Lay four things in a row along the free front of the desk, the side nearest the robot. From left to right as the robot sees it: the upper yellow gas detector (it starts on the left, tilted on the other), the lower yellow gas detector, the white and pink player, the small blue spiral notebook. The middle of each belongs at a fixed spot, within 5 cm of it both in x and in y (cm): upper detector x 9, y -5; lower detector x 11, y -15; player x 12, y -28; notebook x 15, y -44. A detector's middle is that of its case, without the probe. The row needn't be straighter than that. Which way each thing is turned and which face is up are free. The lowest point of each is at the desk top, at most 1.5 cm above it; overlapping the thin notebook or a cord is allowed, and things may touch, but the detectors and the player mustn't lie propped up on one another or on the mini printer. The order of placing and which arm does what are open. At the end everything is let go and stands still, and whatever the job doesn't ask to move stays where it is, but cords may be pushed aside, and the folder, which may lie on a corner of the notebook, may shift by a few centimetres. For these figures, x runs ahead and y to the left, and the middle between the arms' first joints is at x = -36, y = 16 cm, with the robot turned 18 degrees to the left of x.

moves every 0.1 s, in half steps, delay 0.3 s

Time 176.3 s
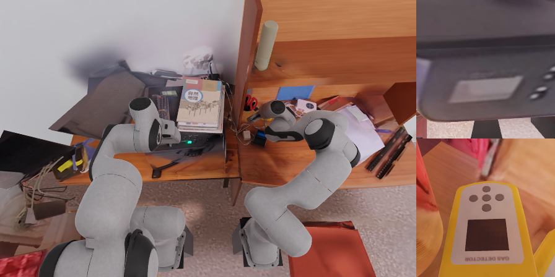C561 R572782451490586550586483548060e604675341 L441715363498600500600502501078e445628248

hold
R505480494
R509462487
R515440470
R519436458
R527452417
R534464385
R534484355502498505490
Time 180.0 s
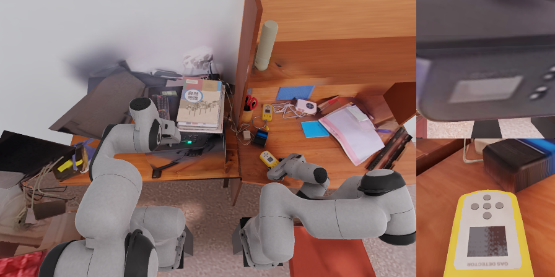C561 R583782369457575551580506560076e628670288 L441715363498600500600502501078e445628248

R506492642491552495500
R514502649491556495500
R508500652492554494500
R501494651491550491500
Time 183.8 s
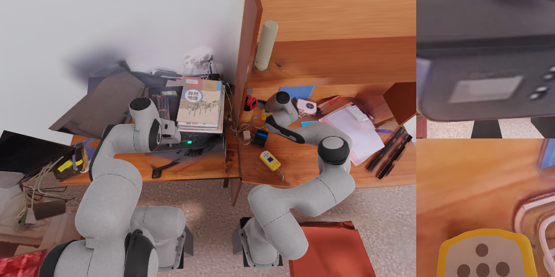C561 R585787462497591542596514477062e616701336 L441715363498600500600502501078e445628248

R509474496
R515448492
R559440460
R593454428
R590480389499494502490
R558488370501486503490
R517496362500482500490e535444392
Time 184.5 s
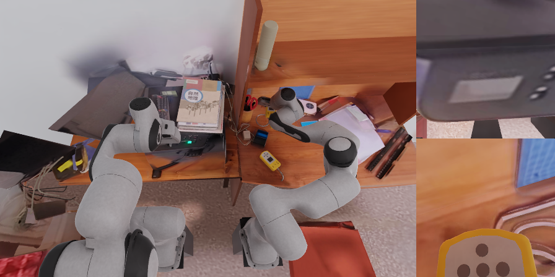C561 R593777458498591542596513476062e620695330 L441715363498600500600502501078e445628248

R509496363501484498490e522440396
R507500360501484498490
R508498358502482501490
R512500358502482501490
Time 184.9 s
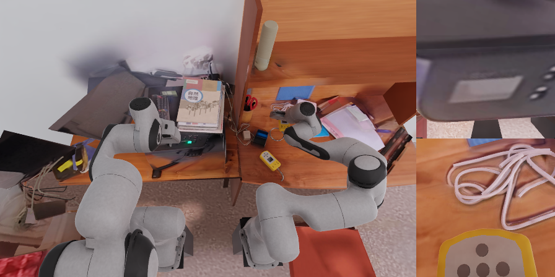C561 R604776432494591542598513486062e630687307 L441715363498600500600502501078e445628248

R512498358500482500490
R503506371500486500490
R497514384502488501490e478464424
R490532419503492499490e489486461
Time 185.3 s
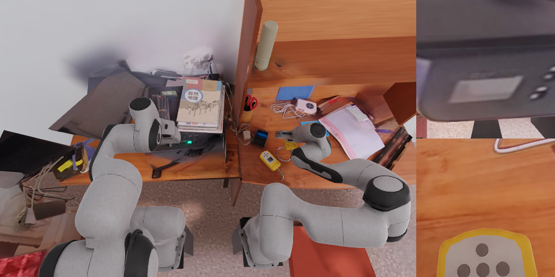C561 R607776402490591541599512498062e631678285 L441715363498600500600502501078e445628248

R483542446
R484538483
R491532495
R503514504
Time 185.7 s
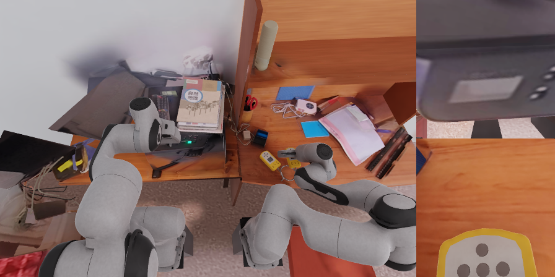C561 R606781380487591540599512506062e628672270 L441715363498600500600502501078e445628248

R501504503
R498496504
R500498504
hold
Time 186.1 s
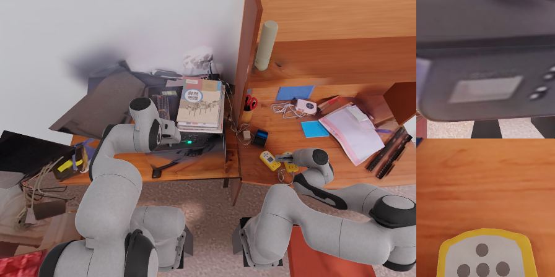C561 R605786378487591540599511506062e630676270 L441715363498600500600502501078e445628248

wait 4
R500500500500500500517
R500500500500500500517
R500500500500500500517
hold
R501472498
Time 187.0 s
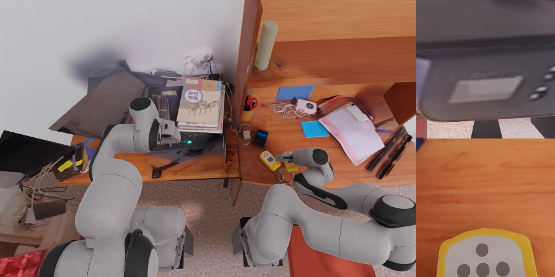C561 R604786378487591540599512506068e630676270 L441715363498600500600502501078e445628248

R501446498
R531420514496500498460
R562416527493500496460
R599440553489500495473
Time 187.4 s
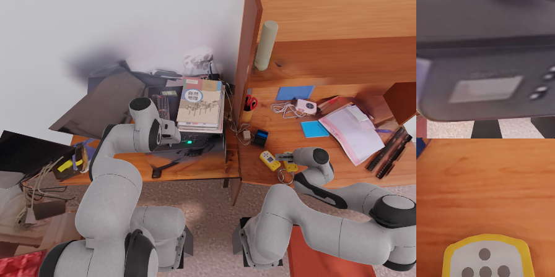C561 R605783379487590541599512506077e629674270 L441715363498600500600502501078e445628248

R609466558488500494494
R615482565488500492512
R614480567488500492500e517518551
R609478563488502492500
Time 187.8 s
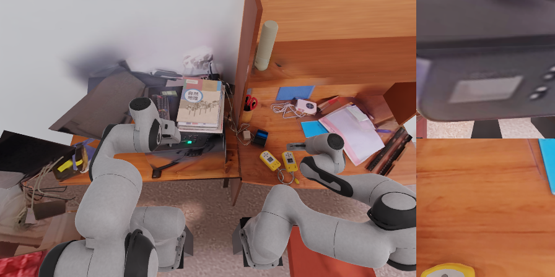C561 R620768386491593536600508504029e624664271 L441715363498600500600502501078e445628248

R604478560489502495500
R577488544493500496500
R554494530495498497500
R522498514
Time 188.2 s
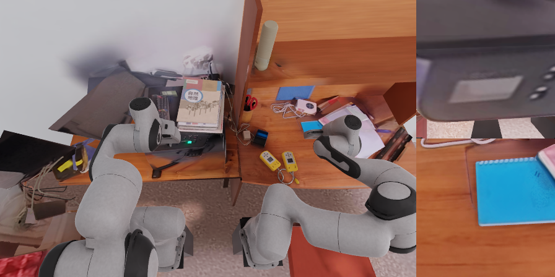C561 R643763399498596529600501502036e627667280 L441715363498600500600502501078e445628248

R507500504
R496502498
hold
hold
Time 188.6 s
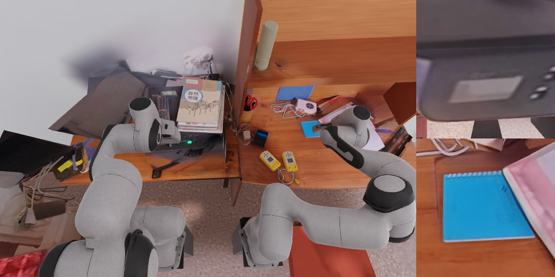C561 R653761405500596526600499502036e628670285 L441715363498600500600502501078e445628248

hold
R495518522
R492534547499498502500
R486566589497494501500
R487580613496494498500
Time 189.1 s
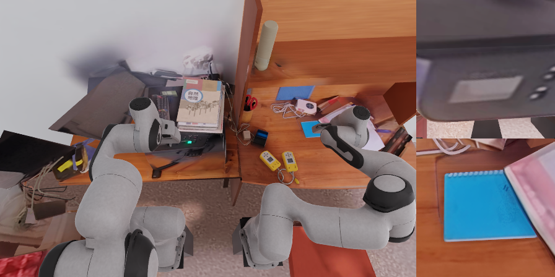C561 R653762405500596526600500503036e629671287 L441715363498600500600502501078e445628248

R490582612496494498500
R493574597496496498500
R502556557
R506546528
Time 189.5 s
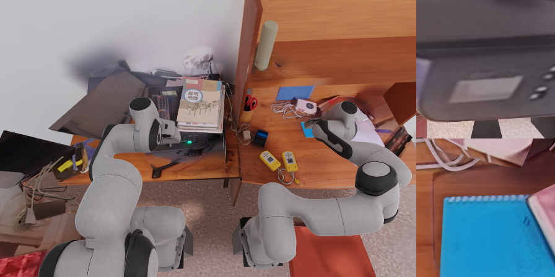C561 R649775422498597525600501507036e630682302 L441715363498600500600502501078e445628248

R509526505
R506516501
R501510503
R501512503
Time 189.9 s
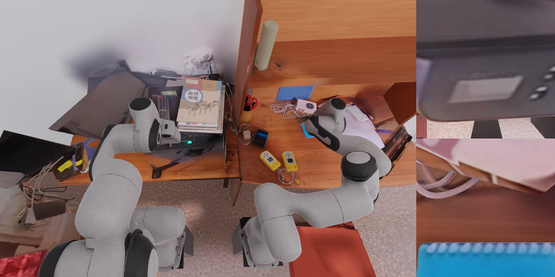C561 R648786433498597524600501508036e628693315 L441715363498600500600502501078e445628248

R501510503
R501510503
R499510502
R499510502
R499510502
R499510502
R499510502
R499510502
R499510502
R499510502
R499510502
R499510502
R499510502
R494506499
R490504497
R484504492
R480504486
R481504481
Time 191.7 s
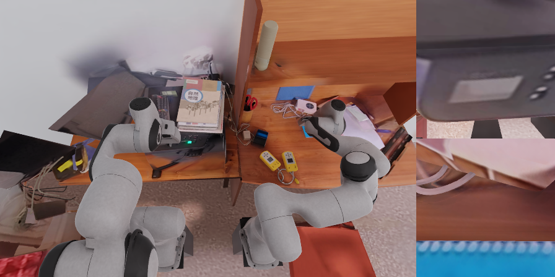C561 R648788433498597524600500508036e629694315 L441715363498600500600502501078e445628248

R482504482
R483504485
R483504485
R481504484
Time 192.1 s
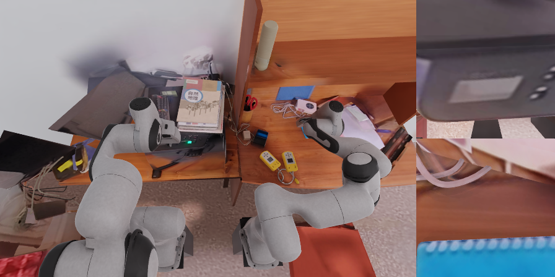C561 R645788431498597524600500508036e629692313 L441715363498600500600502501078e445628248

R481504484
R481504484
R483504485
R487486486
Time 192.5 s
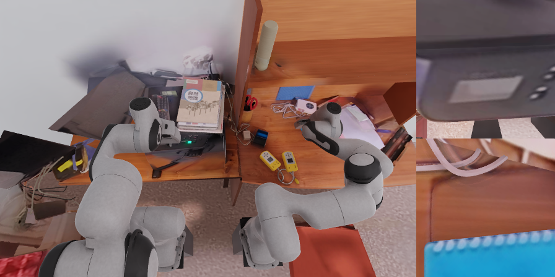C561 R642788429498597524600500508036e629690312 L441715363498600500600502501078e445628248

R492470489
R498472495
R499488497
R498504499
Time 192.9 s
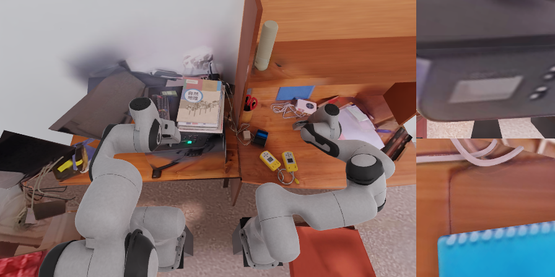C561 R639786426498597524600500508036e630688310 L441715363498600500600502501078e445628248

R499504502
hold
hold
hold
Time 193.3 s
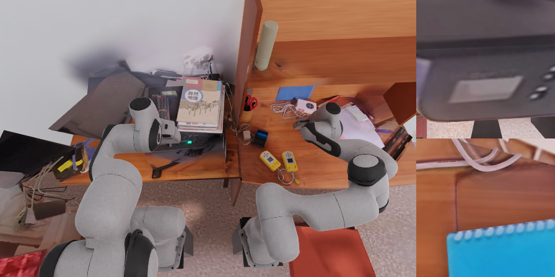C561 R639784426498597524600500508036e630686309 L441715363498600500600502501078e445628248

hold
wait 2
R504502518500494500517
R509504539500490500517
R513508558500486500511
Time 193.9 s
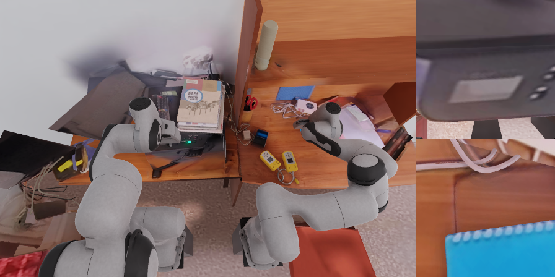C561 R639784426498597524600500508036e629686310 L441715363498600500600502501078e445628248

R513510563499484502500
R512510551499488502500
R511512539501490503500
R506516519
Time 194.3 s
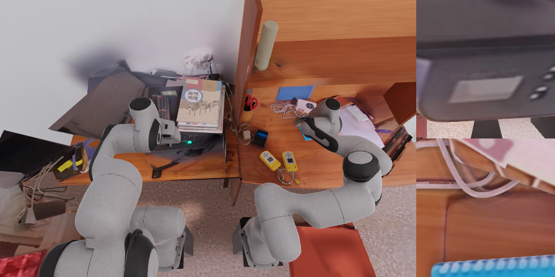C561 R641785434497597524599499516053e628690315 L441715363498600500600502501078e445628248

R502518505
R501510498
hold
R504500488
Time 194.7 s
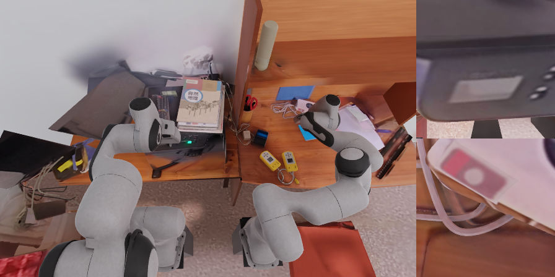C561 R642788441495597524598500522052e626696321 L441715363498600500600502501078e445628248

R506500476
R510500449500494500500
R510498431500490500500
R513500426500490500500
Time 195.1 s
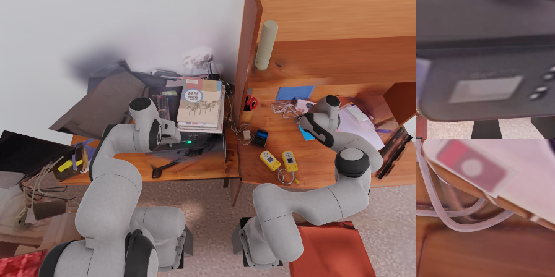C561 R643789439495597524598500522052e627697319 L441715363498600500600502501078e445628248

R514498429502490501500
R514500433500492500500
R516498434500492500500
R519500433500492500500
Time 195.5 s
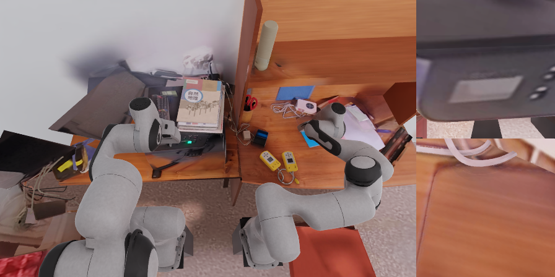C561 R646789427494597523596500528052e631693309 L441715363498600500600502501078e445628248

R520498434502492501500
R520500434501492503500
R522498435500494500500
R523498438500494500500
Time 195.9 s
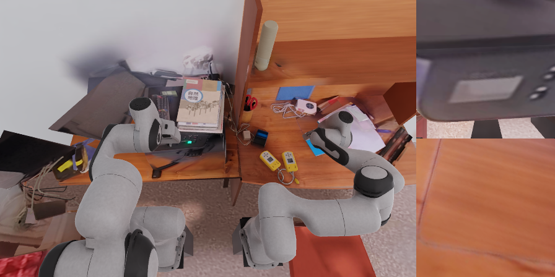C561 R650789413493597523594500533052e633690298 L441715363498600500600502501078e445628248

R523496438
R526498437501496503500
R527498438
R529498439502496501500e495484457
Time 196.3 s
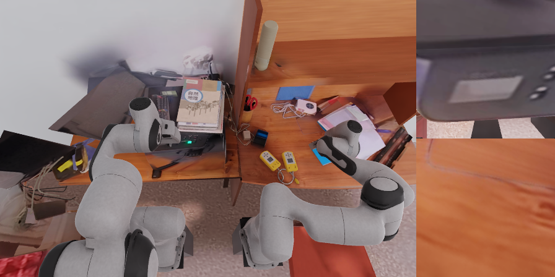C561 R655789400492597522593499537052e634688288 L441715363498600500600502501078e445628248

R527498439e493482461
R527498439500496500500
R528498440
R527498447
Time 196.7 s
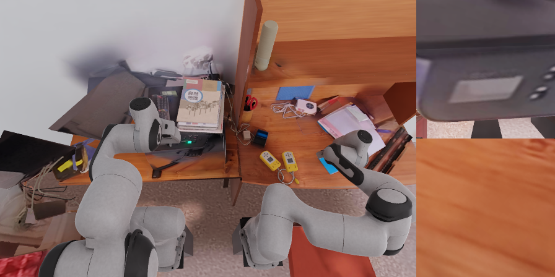C561 R662789387491597523592500539052e633686278 L441715363498600500600502501078e445628248

R522498453
R510498476
R499498493
R495498504
